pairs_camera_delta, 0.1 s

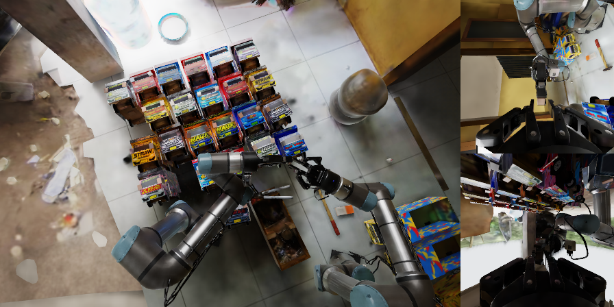R 231 36 900, -89 -46 0, -45 88 -16, 22. L 209 24 898, 99 -5 9, -8 14 99, 37. Camera 1447, 0 -18 -98

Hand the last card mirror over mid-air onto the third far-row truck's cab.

R: position x=+0 y=+0 z=+0 rotation rx=+0.1 ry=+0.0 rz=+0.0 grip=-22 | L: position x=+0 y=+0 z=+0 rotation rx=+0.0 ry=+0.0 rz=+0.1 grip=-4
